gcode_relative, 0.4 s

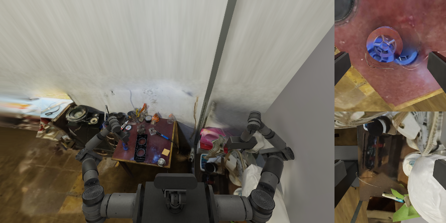R 340 -422 547, 1 -2 -100, -1 -100 2, 80. L 482 419 412, 1 0 -100, -63 -77 0, 72. Camera -98 15 1470, 65 3 -76, 2 -100 -2

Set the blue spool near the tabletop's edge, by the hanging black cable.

T2 G91 G1 X2.3 Y-0.3 Z-4.1 A-0.4 B-0.2 C-1.0 S70.8
